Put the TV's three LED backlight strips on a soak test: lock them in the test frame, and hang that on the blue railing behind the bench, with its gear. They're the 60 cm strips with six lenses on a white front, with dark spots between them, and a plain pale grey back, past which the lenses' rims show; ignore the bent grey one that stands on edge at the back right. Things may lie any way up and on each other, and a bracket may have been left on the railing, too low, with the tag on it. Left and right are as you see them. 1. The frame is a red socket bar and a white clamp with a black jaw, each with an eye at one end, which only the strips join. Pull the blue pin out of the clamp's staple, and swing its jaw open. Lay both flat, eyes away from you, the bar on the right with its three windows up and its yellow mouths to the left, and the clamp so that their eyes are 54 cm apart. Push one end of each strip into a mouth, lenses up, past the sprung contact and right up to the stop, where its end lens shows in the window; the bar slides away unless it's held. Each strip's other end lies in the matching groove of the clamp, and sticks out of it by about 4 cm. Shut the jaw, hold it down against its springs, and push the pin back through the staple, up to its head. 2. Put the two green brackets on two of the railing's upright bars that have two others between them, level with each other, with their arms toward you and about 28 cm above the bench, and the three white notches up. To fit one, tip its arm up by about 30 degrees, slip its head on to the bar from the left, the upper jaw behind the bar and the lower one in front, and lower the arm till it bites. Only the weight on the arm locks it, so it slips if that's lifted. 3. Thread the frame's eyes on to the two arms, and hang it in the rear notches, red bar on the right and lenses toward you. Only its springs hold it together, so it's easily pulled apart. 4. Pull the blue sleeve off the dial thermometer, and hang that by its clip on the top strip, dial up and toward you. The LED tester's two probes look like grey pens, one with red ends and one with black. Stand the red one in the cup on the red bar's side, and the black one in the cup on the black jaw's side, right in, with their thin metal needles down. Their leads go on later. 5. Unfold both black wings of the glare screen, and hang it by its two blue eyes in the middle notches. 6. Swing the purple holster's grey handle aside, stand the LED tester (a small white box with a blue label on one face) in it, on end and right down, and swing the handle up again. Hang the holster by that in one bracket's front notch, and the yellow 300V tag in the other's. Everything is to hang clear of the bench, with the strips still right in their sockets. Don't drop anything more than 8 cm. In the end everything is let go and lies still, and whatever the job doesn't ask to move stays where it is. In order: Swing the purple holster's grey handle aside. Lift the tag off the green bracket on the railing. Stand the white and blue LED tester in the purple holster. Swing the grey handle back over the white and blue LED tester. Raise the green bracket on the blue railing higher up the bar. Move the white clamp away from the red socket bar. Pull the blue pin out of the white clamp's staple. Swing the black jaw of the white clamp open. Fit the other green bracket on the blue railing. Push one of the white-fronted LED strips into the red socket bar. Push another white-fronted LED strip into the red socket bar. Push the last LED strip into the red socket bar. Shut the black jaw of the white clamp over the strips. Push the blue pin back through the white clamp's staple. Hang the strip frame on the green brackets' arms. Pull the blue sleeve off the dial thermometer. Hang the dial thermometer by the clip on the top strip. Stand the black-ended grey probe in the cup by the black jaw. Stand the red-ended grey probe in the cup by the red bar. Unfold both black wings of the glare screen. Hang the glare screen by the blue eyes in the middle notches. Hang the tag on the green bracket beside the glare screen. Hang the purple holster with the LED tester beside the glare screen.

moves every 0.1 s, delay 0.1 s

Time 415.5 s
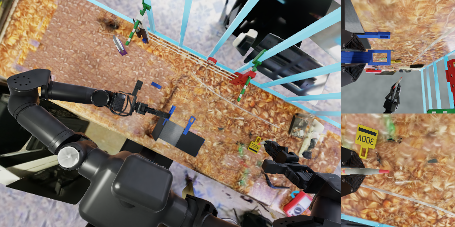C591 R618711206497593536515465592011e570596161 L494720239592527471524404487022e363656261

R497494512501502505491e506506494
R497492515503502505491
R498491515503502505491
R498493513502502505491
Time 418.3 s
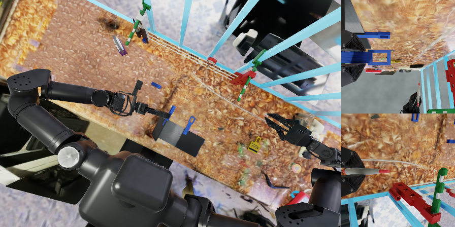C591 R608694241462578550549472582011e580612162 L494720239592527471524404487022e363656261

R497495513501501505491
R496496514501502505491
R496495514500502505491
R496495513500502505491
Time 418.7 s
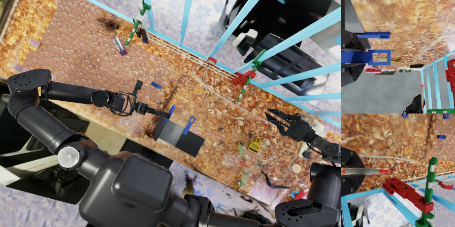C591 R607692246457574551553475581011e581614164 L494720239592527471524404487022e363656261

R496495514501502505491
R496497511500501505491
R497497512500501505491
R497496513500501505491
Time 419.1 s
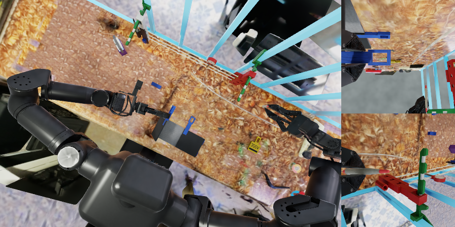C591 R605690251453571553556478580011e581616166 L494720239592527471524404487022e363656261

R495496514500501505491
R495496515500502505491
R495496514500502505491
R495496514501501505491
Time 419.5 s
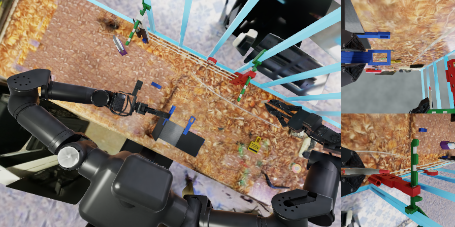C591 R604688256449567554559482578011e581618168 L494720239592527471524404487022e363656261

R496497512501501505491e502509504
R496498512500501505491
R496496513500501505491
R495497515500501505491
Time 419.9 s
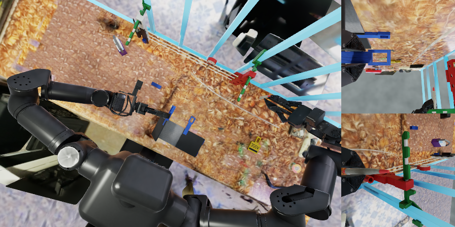C591 R602687261446563555562486577011e582621171 L494720239592527471524404487022e363656261

R494497515500501505491
R494498514500501505491
R495497514500501505491
R495498513500501505491
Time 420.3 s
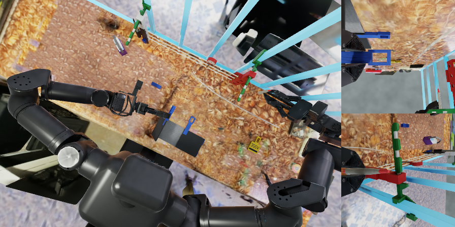C591 R600685267442558556564491576011e581624174 L494720239592527471524404487022e363656261

R497499509500501503491
R496501508499500502491
R495500509500500503491
R494501510
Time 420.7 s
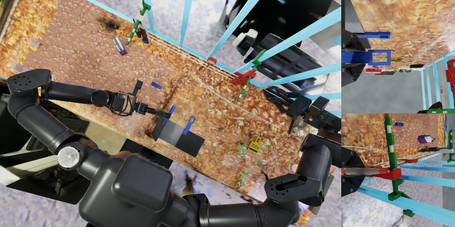C591 R599685271439556557565493576011e581626177 L494720239592527471524404487022e363656261

R496502508499501503491
R496500508
R496500507500500502491
R496500506e501506501
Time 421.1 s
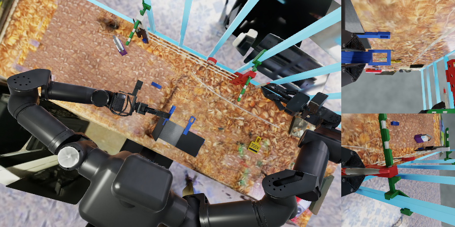C591 R597685273438554557566496575011e581628179 L494720239592527471524404487022e363656261

R497502505500500502491
R498499506
R498500505
R497500504500501501491
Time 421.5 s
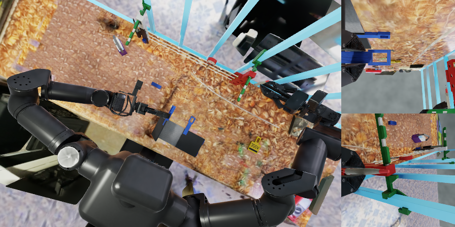C591 R596686275437553557566497575011e581630180 L494720239592527471524404487022e363656261

R498500504
R498499503500500502491
R498499504
R498501504
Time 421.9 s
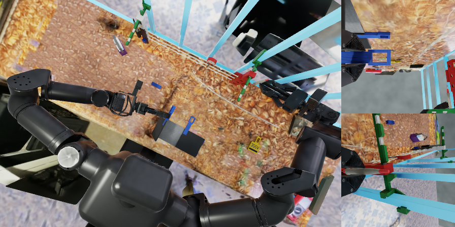C591 R596685277437552558566498575011e581630181 L494720239592527471524404487022e363656261

R498500503
R498500503500500501491
R498500503
R498500503499500501491
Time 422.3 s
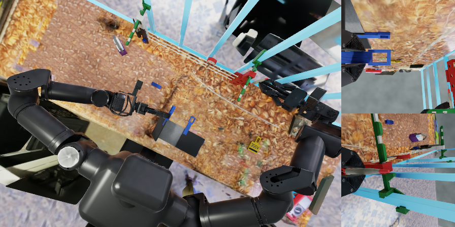C591 R595686278436551558566498575011e580631181 L494720239592527471524404487022e363656261

R499500503
R498500503500501501491
R498500503
R498499502
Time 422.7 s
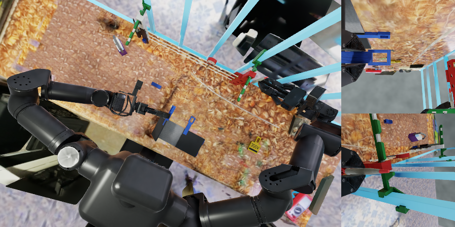C591 R595686279436551558567499575011e580631182 L494720239592527471524404487022e363656261

R499499503
R499499503500500501491
R499499502
hold
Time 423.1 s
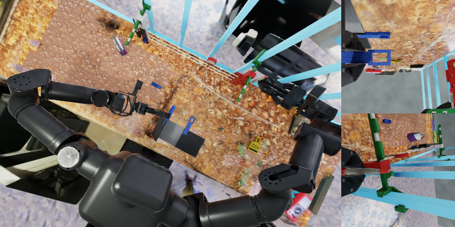C591 R594686279436550558567500574011e580632183 L494720239592527471524404487022e363656261

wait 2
R499500500
R500501500
R500502500
R500503500
R500503501
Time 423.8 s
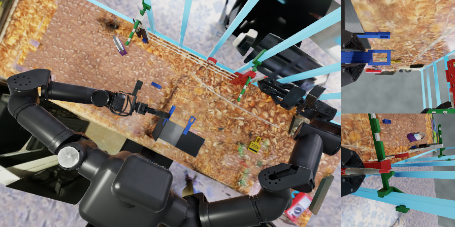C591 R594686279436550558567500574011e580632183 L494720239592527471524404487022e363656261

R500502501
R500502501
R500502500
R500503500
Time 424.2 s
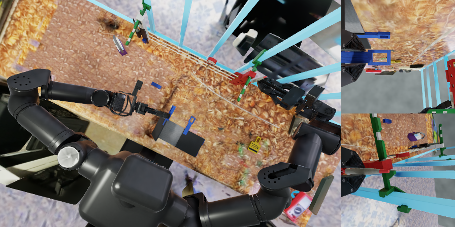C591 R594688279436550558567500574011e580633183 L494720239592527471524404487022e363656261

R500502500
R500502500
R500502501
R500502501
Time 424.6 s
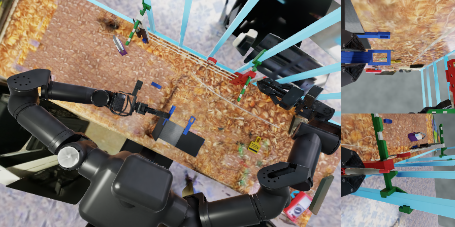C591 R594688279436550558567500574011e580634183 L494720239592527471524404487022e363656261

R500503500
R500502500
R500502500501499500491
R500502500
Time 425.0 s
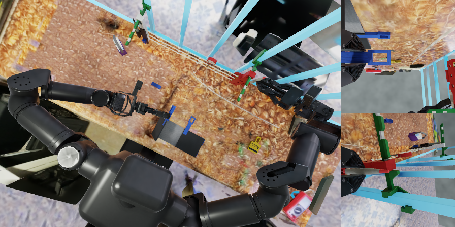C591 R595689279435550558567500575011e580635183 L494720239592527471524404487022e363656261

R500503500
R499503501
R499502501
R500502500
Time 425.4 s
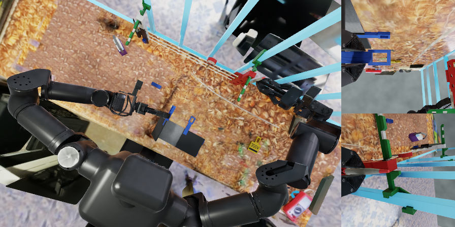C591 R595690279435550558566500575011e580636184 L494720239592527471524404487022e363656261

R500502500
R500502501
R500502501
R500503500
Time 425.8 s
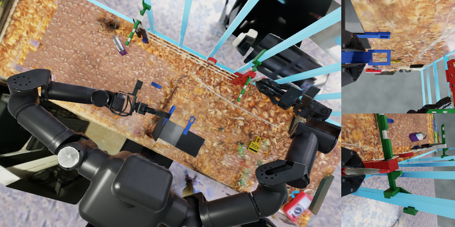C591 R595691279435550558566500575011e580637184 L494720239592527471524404487022e363656261

R500503500
R500502500
R499502500
R499502500
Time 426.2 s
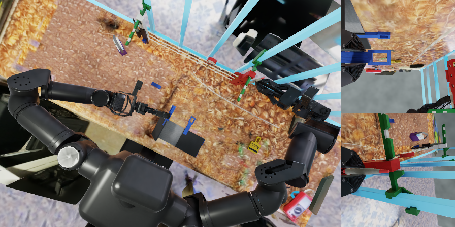C591 R595692279435550558566500575011e580637184 L494720239592527471524404487022e363656261

R499503500
R500503500
R500503500
R500502500
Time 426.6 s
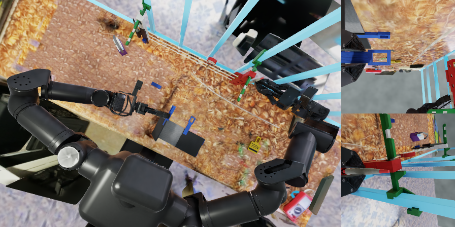C591 R595693279435550558566500575011e580638184 L494720239592527471524404487022e363656261

R500502500
R500502501
R499503501
R499503500
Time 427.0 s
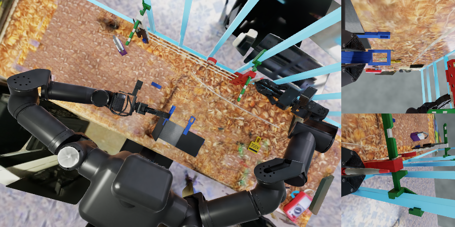C591 R595694279435550558566500575011e580639184 L494720239592527471524404487022e363656261

R500502500
R500502500
R500502501
R500502501
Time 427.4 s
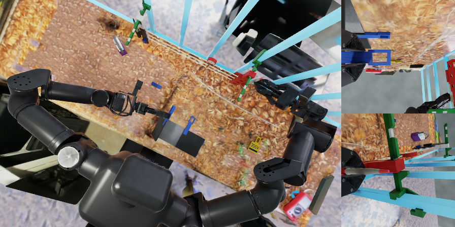C591 R595695279435550558566500575011e580639185 L494720239592527471524404487022e363656261

R499502500
R499503500
R500503500
R500503500
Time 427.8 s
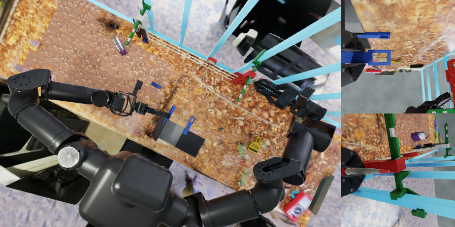C591 R595696279435550558566500575011e580640185 L494720239592527471524404487022e363656261

R500502500
R500502500
R500502500
R499502500
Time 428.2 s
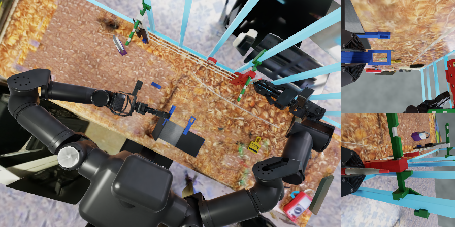C591 R595697279435550558566500575011e580641185 L494720239592527471524404487022e363656261

R499503501
R500503500
R500503500
R500502500
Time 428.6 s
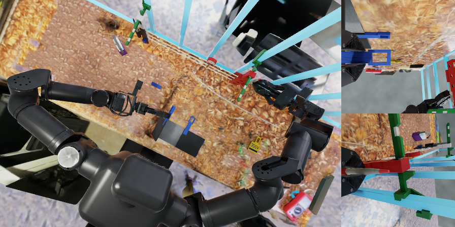C591 R595698279435550558566500575011e580642185 L494720239592527471524404487022e363656261

R500502500
R500502500
R500503500
R500503500
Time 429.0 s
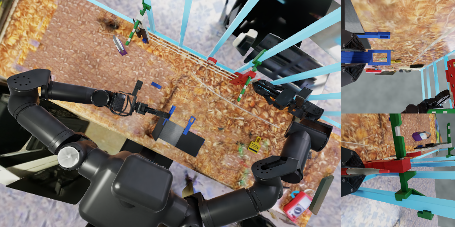C591 R594699279435550558566500575011e580643185 L494720239592527471524404487022e363656261

R500503500
hold
hold
hold
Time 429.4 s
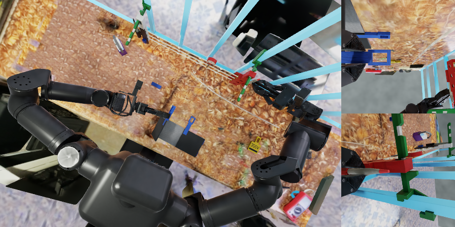C591 R594700279435550558566500575011e580643185 L494720239592527471524404487022e363656261

hold
R500500500500500500515
R500500500500500500515
R500500500500500500512
R500500500500500500505
hold
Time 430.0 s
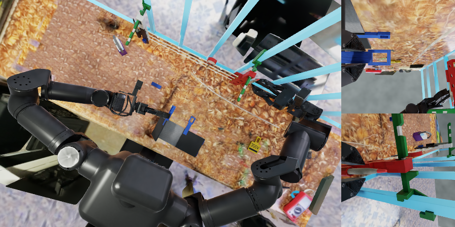C591 R594700279435550558566500575024e580643185 L494720239592527471524404487022e363656261

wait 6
R504497497
R508494493
R511492491
R511492491
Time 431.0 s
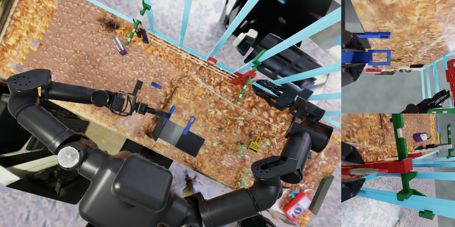C591 R596699278435550557566500575024e580643185 L494720239592527471524404487022e363656261

R511491492
R511491491
R511491491
R510492492
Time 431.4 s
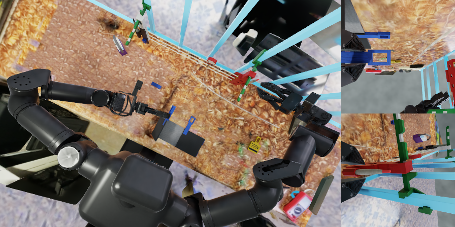C591 R600695273435550557566500575024e581642182 L494720239592527471524404487022e363656261

R502496492499502499500
R495500490497502499500
R490498487496502500500
R491498488497502500500
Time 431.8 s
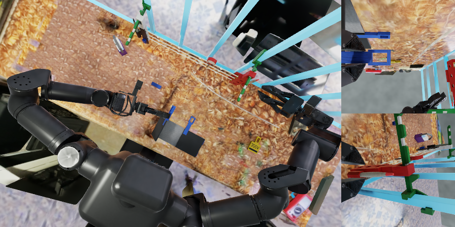C591 R600696271437552557568501574024e582637179 L494720239592527471524404487022e363656261

R491499487497502501500
R491500488496502500500
R491501488496502500500
R494499491e502489486
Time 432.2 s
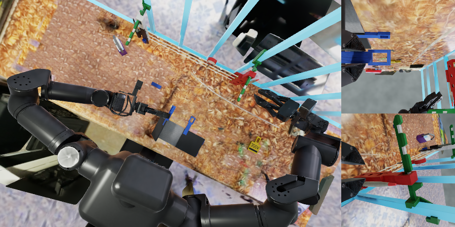C591 R595696266439555556570505571024e583628173 L494720239592527471524404487022e363656261

R493501491497502500500e502490485
R490501493496503500500
R487500492496503500500
R489502491495503500500
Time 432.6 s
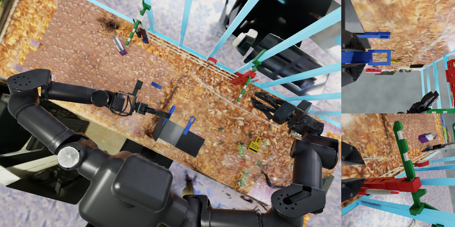C591 R592698263441559556573508568024e583622168 L494720239592527471524404487022e363656261

R489503490495503500500
R488504491495503500500
R489503492496502500500
R490503492496502499509
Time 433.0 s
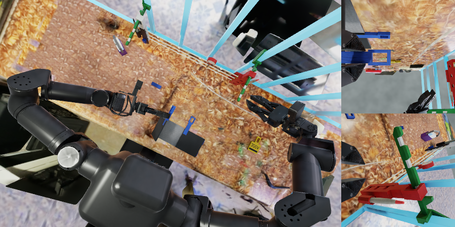C591 R588699259443562554575513564024e581616165 L494720239592527471524404487022e363656261

R489504491495503499509
R488504491495503499507
R488504491495503499500
R488504491495504500500
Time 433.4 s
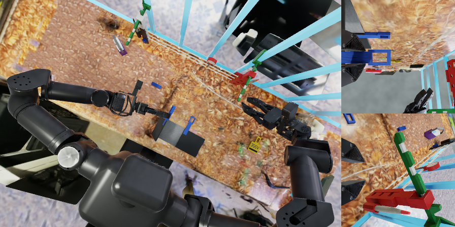C591 R584701257446566553578516560032e580612163 L494720239592527471524404487022e363656261

R487504491495504500500e497490490
R491502494497502500500e499495492
R491501495497502500500
R490504494496503499500
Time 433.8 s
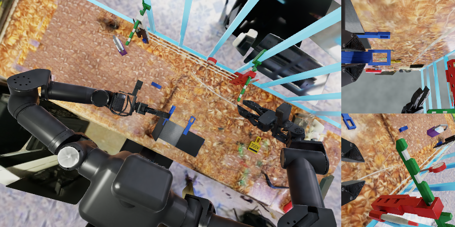C591 R580703254449569551581519555033e578608161 L494720239592527471524404487022e363656261

R487505492495504499500
R487504492495504499500
R487504492495504499500
R488504492495504500500
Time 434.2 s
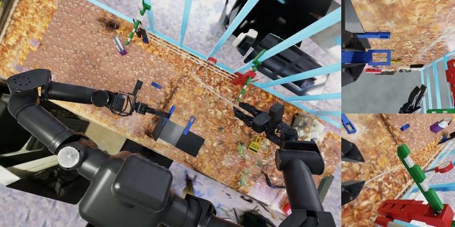C591 R575705251454574549585521548033e576604160 L494720239592527471524404487022e363656261

R488505492495504500500
R488506492495504499500e497494494
R487506491495504499500e497494494
R486503493496504499500
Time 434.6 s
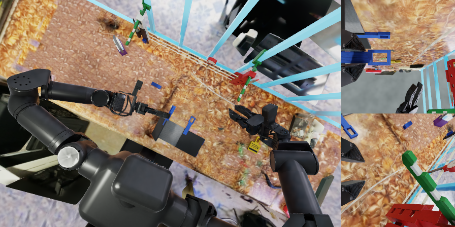C591 R571708248457578547588524541033e574601159 L494720239592527471524404487022e363656261

R487504493496504499500
R488505492496503499500
R489505492495503499500
R488505492495504499500
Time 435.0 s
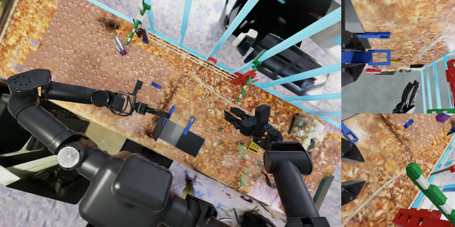C591 R567710245461581544591525534033e572598158 L494720239592527471524404487022e363656261

R487505493496504499500
R486506492496504499500
R487506492495505499500
R488504493496504499500
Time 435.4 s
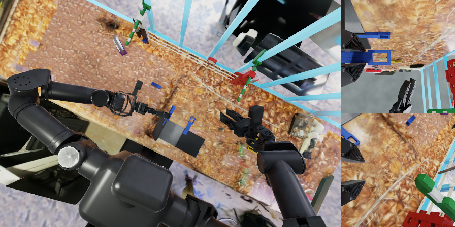C591 R562713243466584542593525525033e570596159 L494720239592527471524404487022e363656261

R488504494496503499500e499498497
R487505493496504499500e499499497
R485505494497505499500
R486506492496504499500
